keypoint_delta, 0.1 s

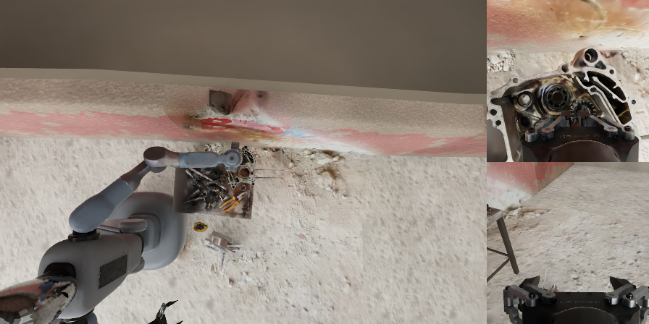R -335 1208 -668, 79 57 23, 29 -2 -96, 103. L -15 1323 144, 15 99 7, 99 -14 -10, 13. Camera 1362, 0 99 10, 100 0 0

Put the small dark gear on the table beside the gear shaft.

L500458498491502501516499499
